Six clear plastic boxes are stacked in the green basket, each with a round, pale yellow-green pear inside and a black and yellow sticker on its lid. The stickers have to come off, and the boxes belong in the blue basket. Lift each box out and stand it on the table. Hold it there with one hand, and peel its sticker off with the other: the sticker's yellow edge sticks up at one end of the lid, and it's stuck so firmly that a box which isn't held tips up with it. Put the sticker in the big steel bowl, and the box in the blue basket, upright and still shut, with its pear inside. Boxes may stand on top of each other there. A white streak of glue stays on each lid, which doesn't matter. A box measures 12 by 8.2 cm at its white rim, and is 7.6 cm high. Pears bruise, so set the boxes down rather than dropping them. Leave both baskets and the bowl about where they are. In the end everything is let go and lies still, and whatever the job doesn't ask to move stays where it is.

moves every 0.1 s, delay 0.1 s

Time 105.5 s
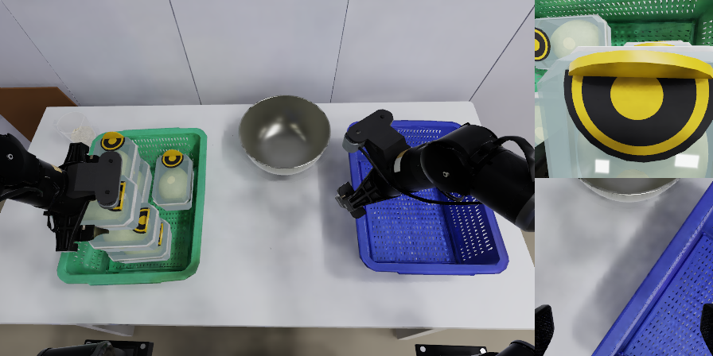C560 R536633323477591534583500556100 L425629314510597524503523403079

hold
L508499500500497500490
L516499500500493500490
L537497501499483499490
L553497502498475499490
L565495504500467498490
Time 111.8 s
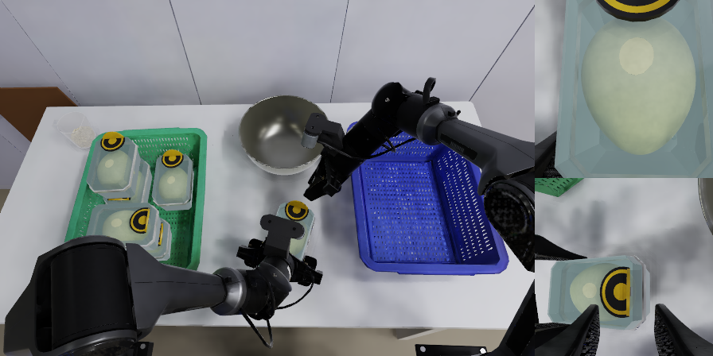C560 R514652330445580477528543586036 L501675307513585551595504468081

R485526491496500496500 L498508499
R486523493499500497500 L498508498
R490516497 L498508498
R493513497 L497508498
R496509498 L497508498
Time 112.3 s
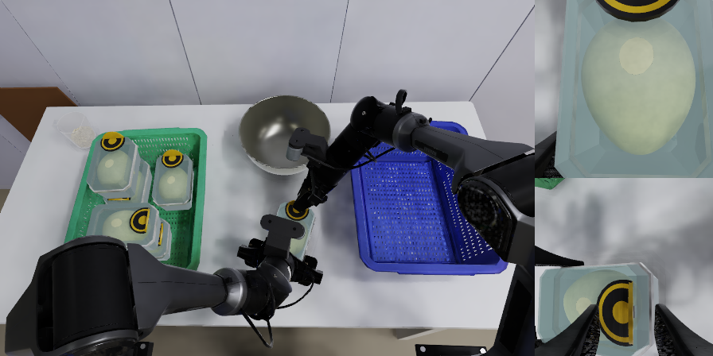C560 R509660328448581473528546584036 L501675307514585551595504468081

R497506498 L498508498
R498504498501501499463 L497508498
R498503498501501499463 L497508498
R498503498500501499478 L497508498
R498503499 L497508498
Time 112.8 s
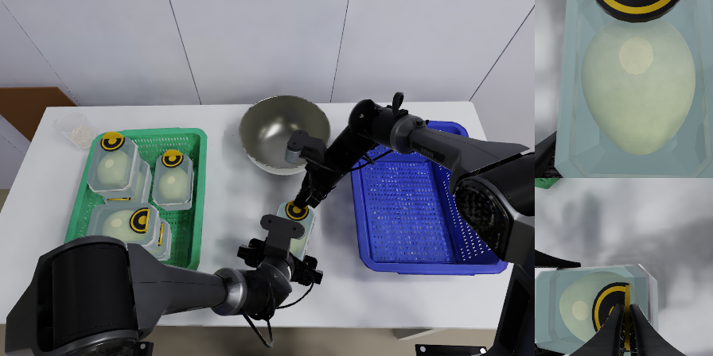C560 R509661328448581474529546584002 L501675307514585551595504468081

R498502498 L497508498
R498502498 L497508498
R498502498 L497508498
R498500497 L497508498
R499498497 L497508498
R499493498 L497508498
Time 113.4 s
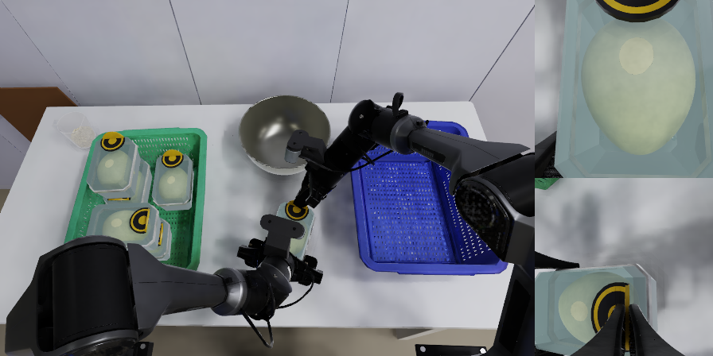C560 R509661328448581474530546584002 L501675307514585551595504468081

R499487499 L497508498
R499478499 L497508498
R499470499500499501498 L498508498
R499464499502498503498 L497508498
R500461501505498505498 L497508498
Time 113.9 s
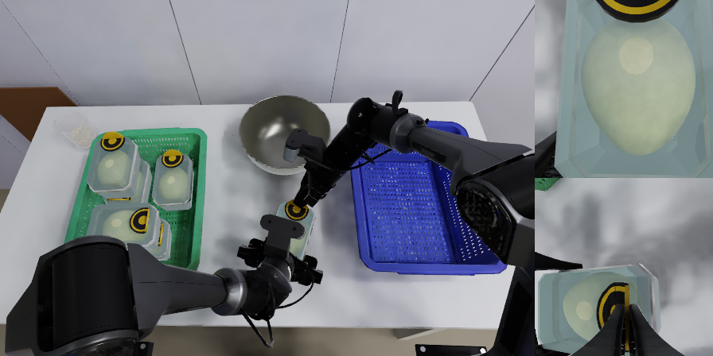C560 R508657326449582473531547583002 L501675307514585551595504468081

R501470505505499505498 L497508498
R501481505503500503498 L497508498
R502489504 L497508498
R503491504 L497508498
R503491504 L497508498
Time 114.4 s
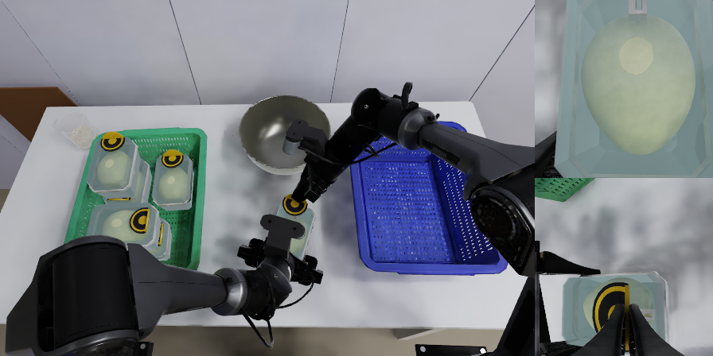C560 R507652327447581476529545585002 L501675307514585551595504468081

R503491504 L497508498
R503492503 L497508498
R502495502 L497508498
R502498501 L497508498
L497508498
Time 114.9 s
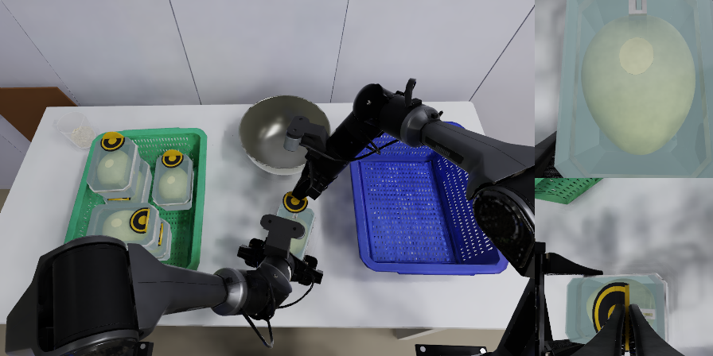C560 R508650328446581476528544585002 L501675307514585551595504468081

L497508498
L497508498
L497508498
R499498508502503499498 L498504499499500501520
R499496516504507497498 L500500500500500500520
R497492537508517492498 L499491497500500500513
R496489556512526488498 L497480495
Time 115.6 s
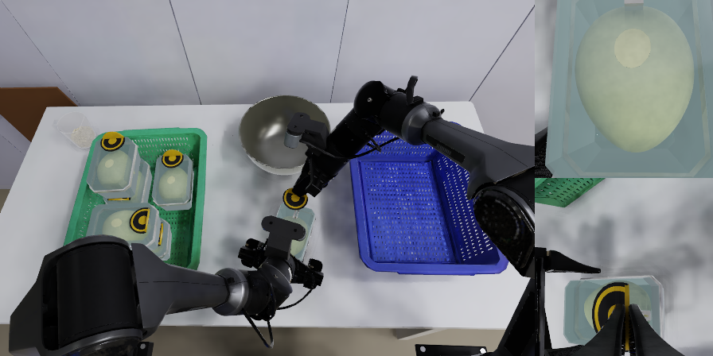C560 R508648331447583481534542585002 L502676306514585550594504467099

R494490570515532485498 L495457490
R493495574516534484498 L492437487
R493516572515534484498 L489424490
R494533570514533485498 L490418495501501502500
R493551562512528488498 L472429501500510506500
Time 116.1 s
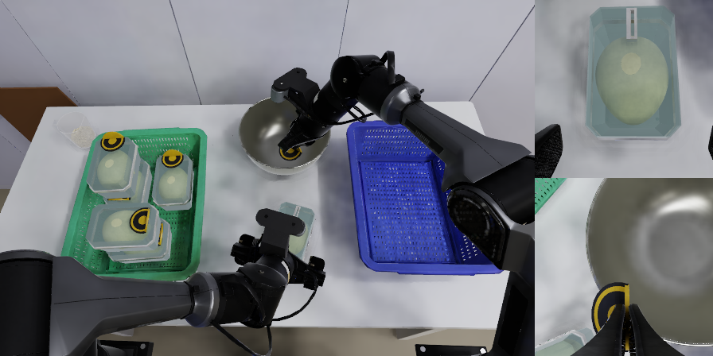C560 R507646357464592516570516569002 L500656302515585551595503468099

R491561554510523490498 L454442503499518509500
R489559541508514494498 L433463507499526513500
R487552531506507497498 L420479508498531515500
R489537521504502499498 L418490507498533516500
R491519513503501501498 L444494503499526511500
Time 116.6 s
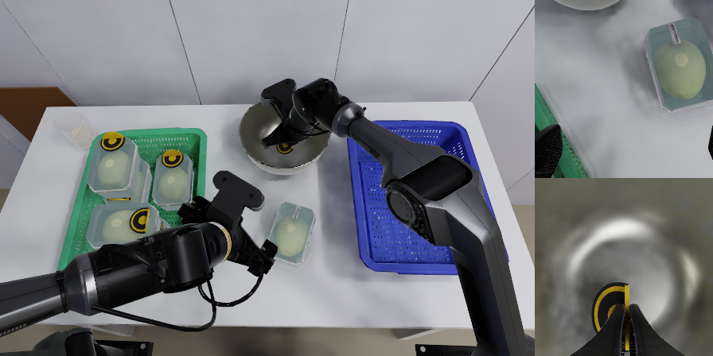C560 R505670374482594530586501551002 L475637307516588544578516439099

R492512509503500501498 L451495502499525509500
R493506508503500501498 L466495501499519506500
R493505506503500501538 L456495502499522507500
R495505504503500501538 L465496500499518505500
R495506504503500501527 L454495501499522507500
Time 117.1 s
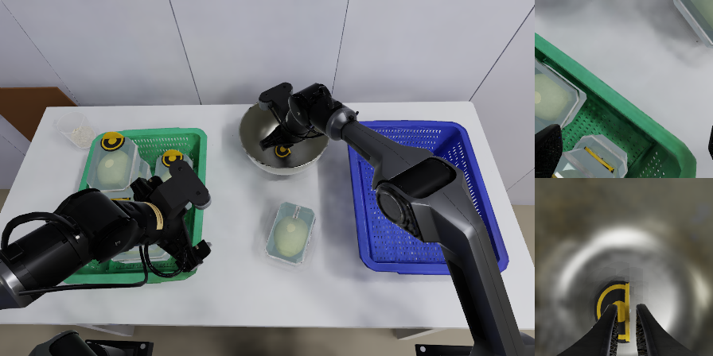C560 R504672376481593531586501551031 L456636309518591537555522420099

R495506503502500501508 L466495499499518505500
R498498499 L454494501499524508500
R498498498 L469493501500518505500
R500492496 L455491504500524507500
R503472487501502500500 L452492505500525507500
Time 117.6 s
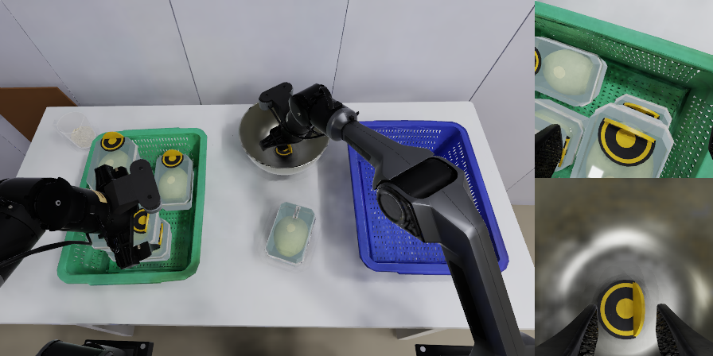C560 R504672376481593531586501551039 L440635310517593531533524409099

R506454478501504500500 L447492506500527508500
R503452463500510500540 L462494504500522506500
R499459452500516499540 L475495503500516504500
R496479437498523499540 L490496501500509501500
R495493426496528498527 L498496500500505499500
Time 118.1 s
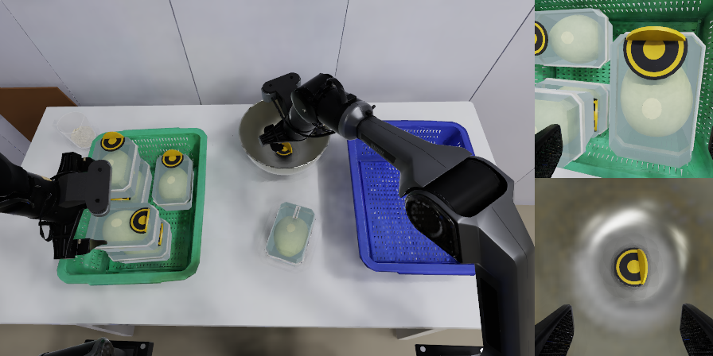C560 R505654361486593533593501537085 L421634313515595526504526404099

R495502421496532498515 L502497500500503498500
R495505421496533498500 L503497500
R496505422497533498500 L503497500
R498504424497533499500 L503497500
R499504433497529499500 L503497501
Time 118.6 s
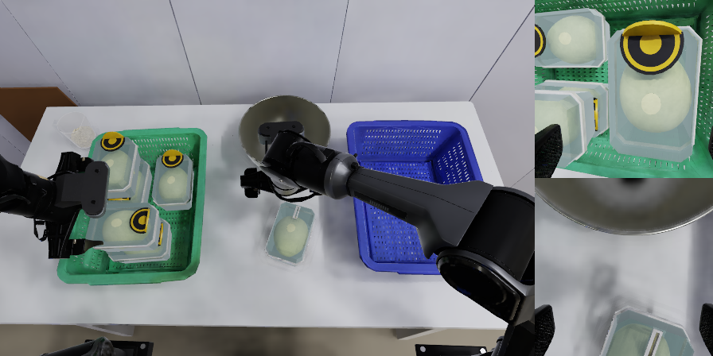C560 R502654327502596529600500493099 L422633313516595526502526403099

R500504442498525498500 L502498501
R500504460499518498500
R501503472499512498500
R502503486500507499500
R502502492500503499500
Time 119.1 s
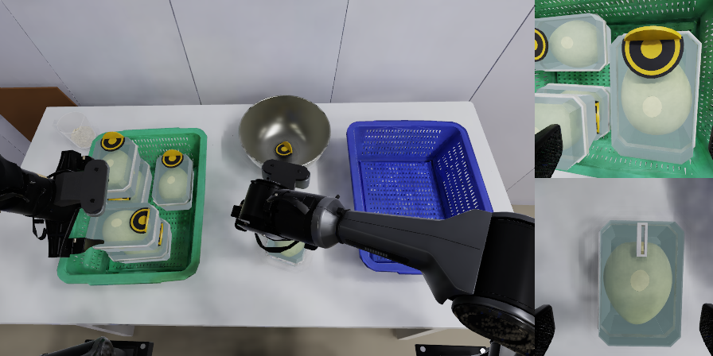C560 R501654312509596526595499470099 L422633313517595526502526403099

R502503496
R502503496
R502503497
R501503497
R501502498
